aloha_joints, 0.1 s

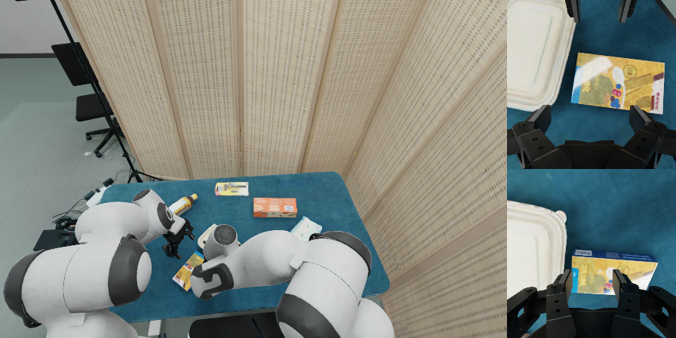R joints 34 5 16 -150 21 171 102, 336 118 114, 13 27 -95, -88 48 2, 45. L joints -8 3 12 -145 -28 132 99, 402 221 105, -18 -35 -92, -88 47 0, 85. Camera -57 -27 1096, 68 -4 -73, -3 -100 3
[-0.147, 0.053, 0.217, -2.533, -0.484, 2.306, 1.719, 1.00, 0.588, 0.086, 0.272, -2.619, 0.373, 2.981, 1.778, 0.53]

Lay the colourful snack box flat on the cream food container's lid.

[-0.106, 0.057, 0.251, -2.554, -0.392, 2.299, 1.849, 1.00, 0.721, 0.075, 0.196, -2.692, 0.064, 3.081, 2.247, 0.53]
